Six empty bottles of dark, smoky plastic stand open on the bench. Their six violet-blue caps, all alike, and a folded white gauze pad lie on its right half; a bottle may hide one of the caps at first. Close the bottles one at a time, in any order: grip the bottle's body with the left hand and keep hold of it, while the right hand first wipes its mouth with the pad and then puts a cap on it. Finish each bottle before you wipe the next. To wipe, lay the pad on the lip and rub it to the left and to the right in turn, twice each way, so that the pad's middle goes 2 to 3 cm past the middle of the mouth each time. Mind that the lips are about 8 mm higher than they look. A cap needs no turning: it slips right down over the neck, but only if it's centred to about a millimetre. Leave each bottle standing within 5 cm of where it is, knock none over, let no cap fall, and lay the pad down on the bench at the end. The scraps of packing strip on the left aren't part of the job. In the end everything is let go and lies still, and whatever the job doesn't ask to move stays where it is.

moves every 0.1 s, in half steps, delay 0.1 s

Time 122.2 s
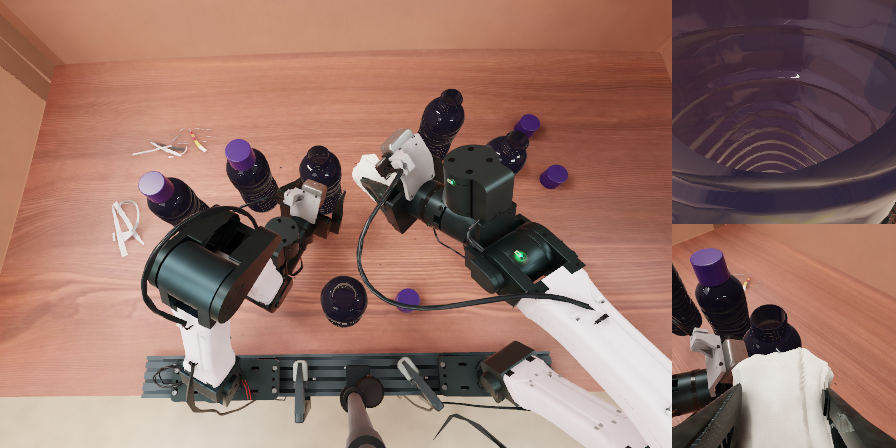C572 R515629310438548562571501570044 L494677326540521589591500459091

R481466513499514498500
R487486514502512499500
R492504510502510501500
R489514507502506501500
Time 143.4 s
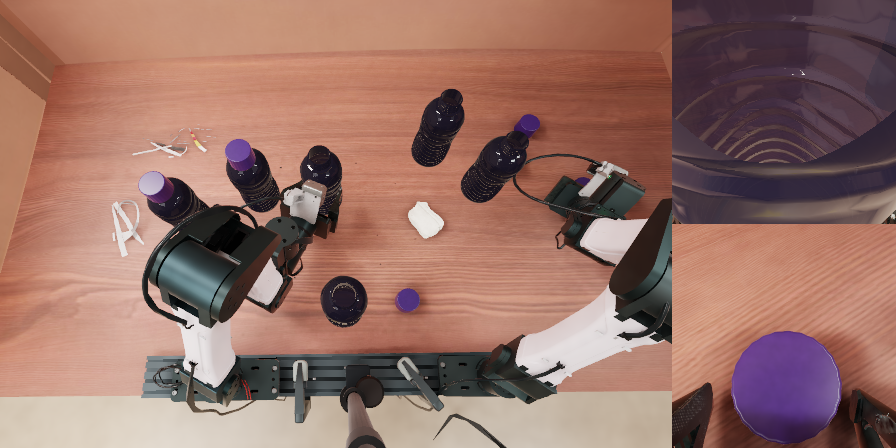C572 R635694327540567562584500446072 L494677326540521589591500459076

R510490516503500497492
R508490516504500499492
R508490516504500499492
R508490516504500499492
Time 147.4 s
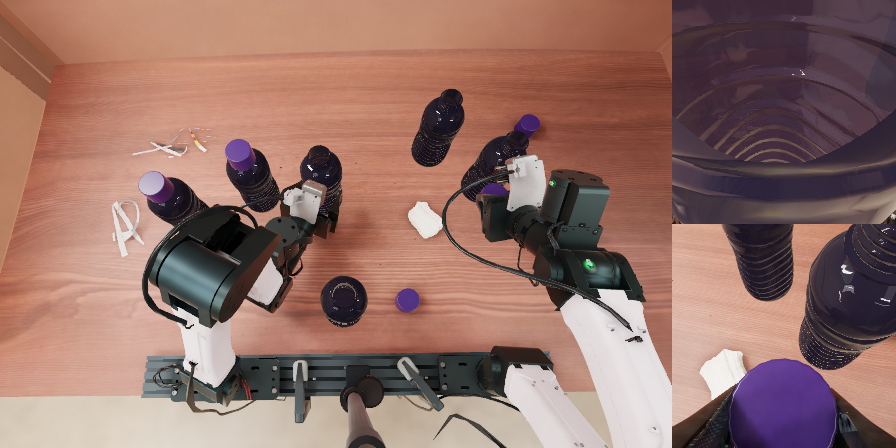C572 R569655309487571569598501518045 L494677326540521589591500459076

R420458504508476500500
R443464504506484500500
R443470504504484499500
R435472505504482499500
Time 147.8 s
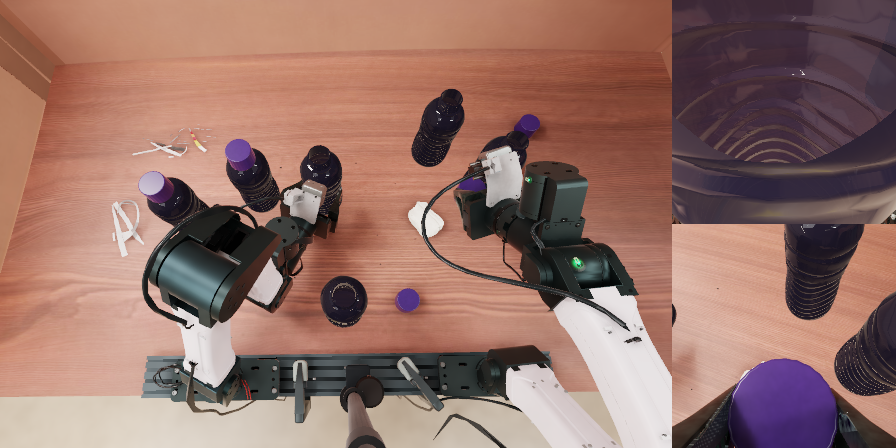C572 R556649310476569568595501532045 L494677326540521589591500459076

R420466504504478499500
R443472503504484501500
R443472503504486501500
R435470503504484501500
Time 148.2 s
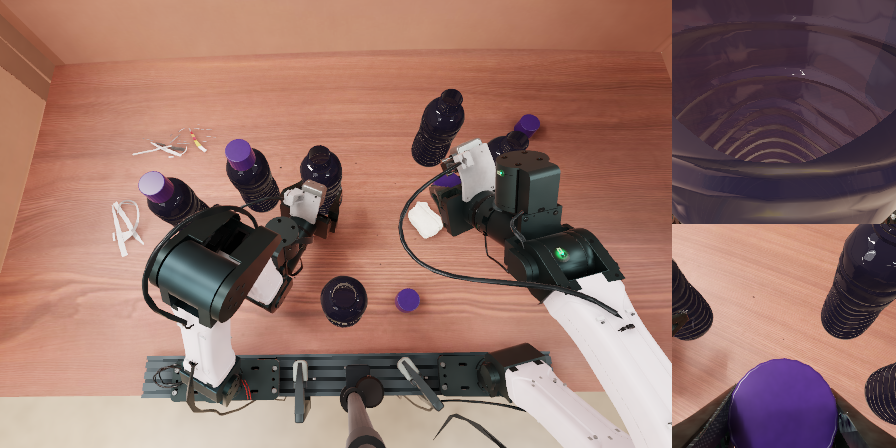C572 R545646311468569565590501543045 L494677326540521589591500459076

R420464502506478500500
R443470503506484500500
R442472501506486500500
R432468501506484500500
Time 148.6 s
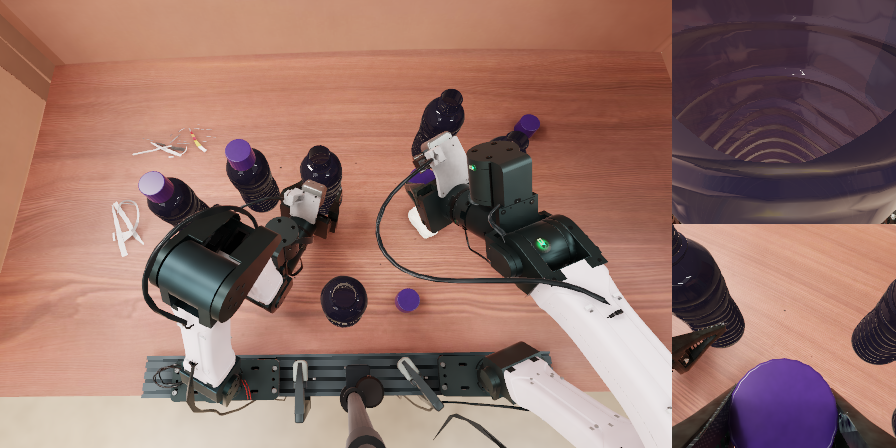C572 R534643312461568562585501553045 L494677326540521589591500459076

R418462503507480502500
R441468503507488502500
R443470504505490503500
R441470505505490503500
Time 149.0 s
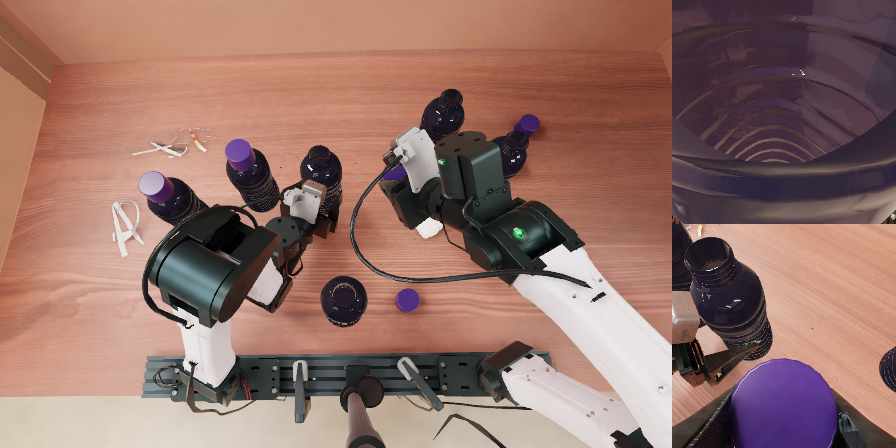C572 R523640312454567558579501561045 L494677326540521589591500459076

R437468506507490502500
R447474503506492500500
R458476505506496500500
R467478507
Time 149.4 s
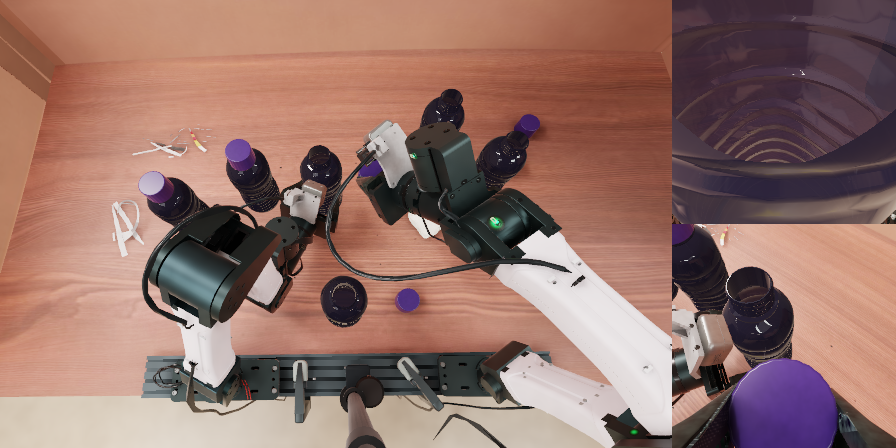C572 R513637313450567556575501566045 L494677326540521589591500459076

R473480507
R477480508
R479480507
R481482505
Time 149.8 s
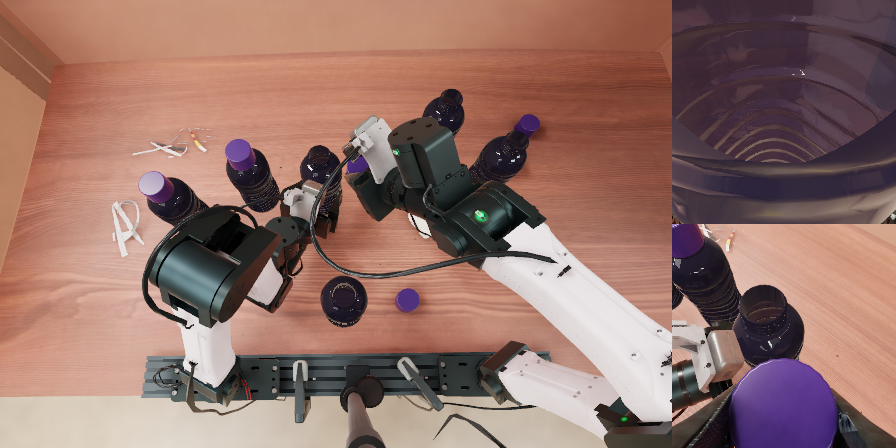C572 R509636314450566556575500566045 L494677326540521589591500459076

R481484505
R481484505
R485484504
R490484501
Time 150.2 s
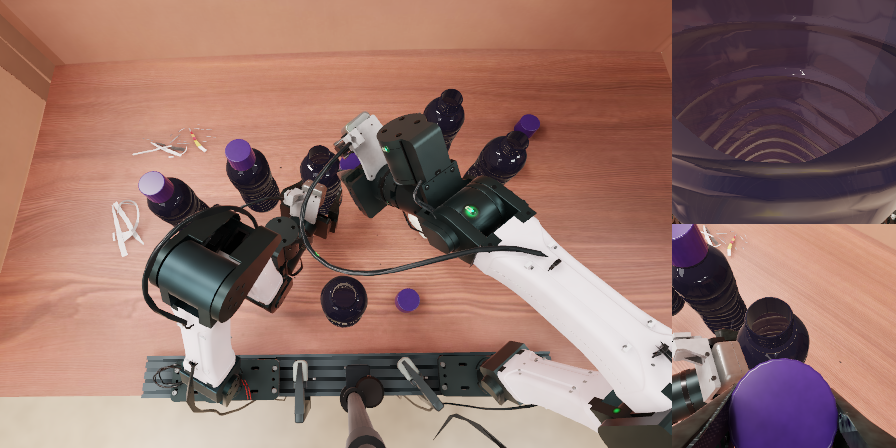C572 R507635315450566556575500566045 L494677326540521589591500459076

R494486500
R496486499
R496488499
R496486499
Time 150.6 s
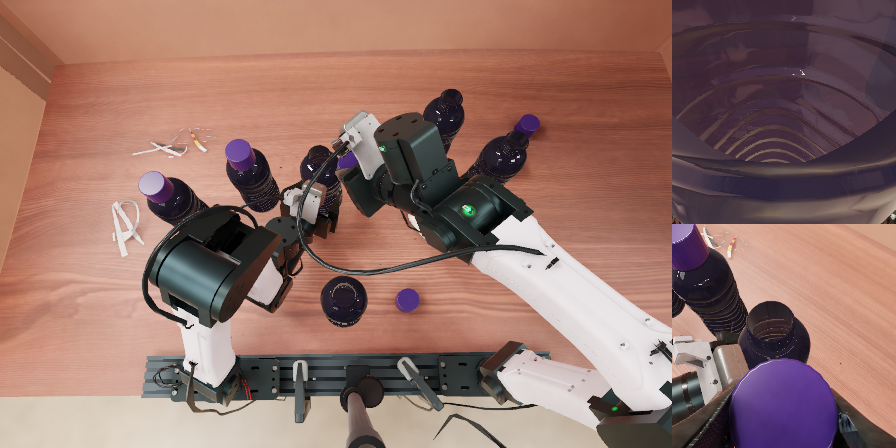C572 R506635315450566556575500566045 L494677326540521589591500459076

R498488499
R500492500
R500494500
R500496500
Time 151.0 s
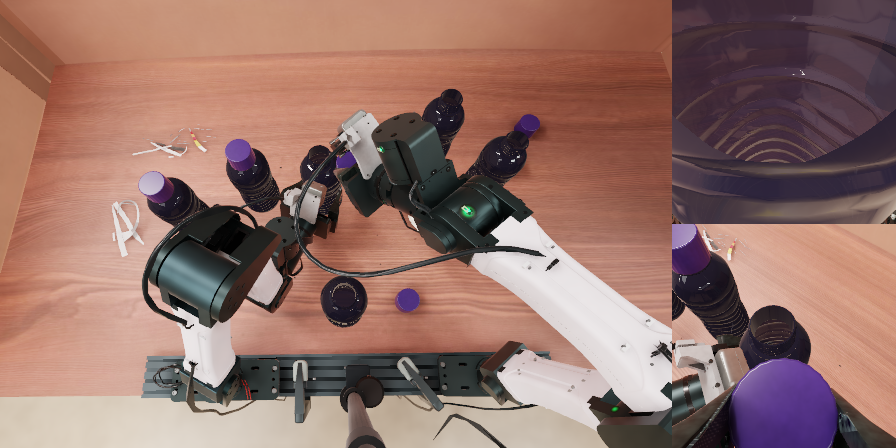C572 R506634315451566557575499566045 L494677326540521589591500459076

R499496498
R499496498
R500496500
R500496500
R500496500
R502496499
R502496499
hold
R496498501511498510500
R493498504522498519500
R495520497522498521500
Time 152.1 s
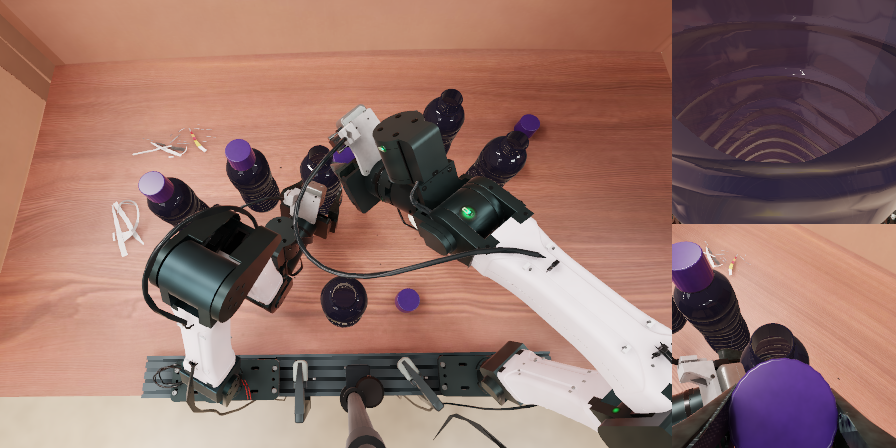C572 R504630317447558562576499566045 L494677326540521589591500459076

R495550495515500517500
R487562499509500510500
R480564503503498505500
R475562508
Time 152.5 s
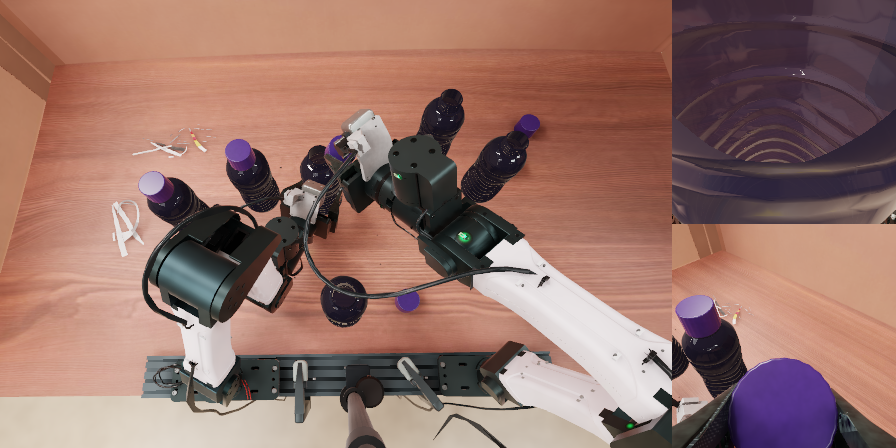C572 R501628319439537570576499566045 L494677326540521589591500459076

R476572510490500492500
R480572509487500491500
R484554510490502492500
R487542512492502494500
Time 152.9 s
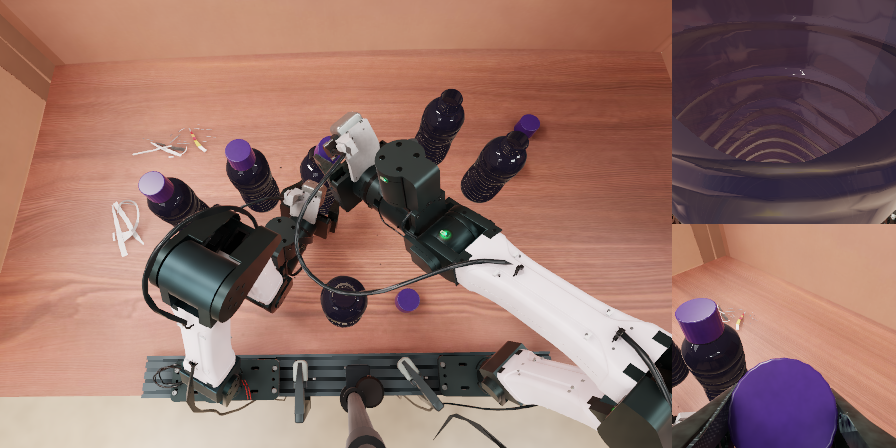C572 R497633321439537570575499566045 L494677326540521589591500459076

R487534514495502495500
R486524516
R486520516
R487520514
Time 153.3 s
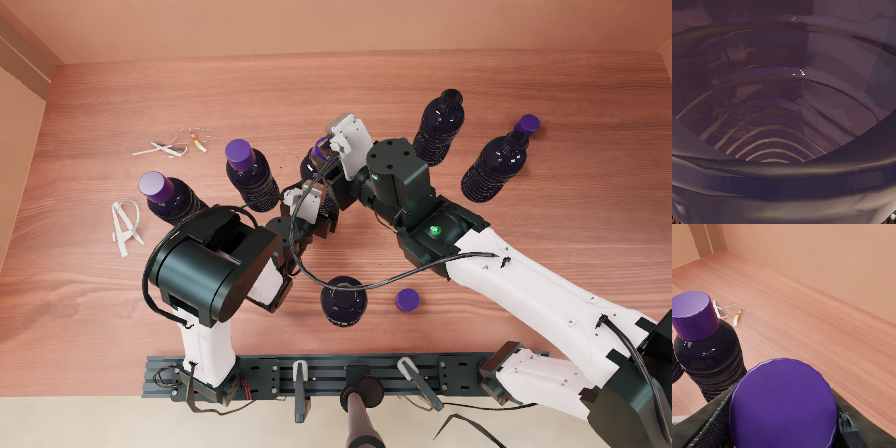C572 R495634323439538570575499566045 L494677326540521589591500459076

R490522511
R493520506
R495520505
R495520505
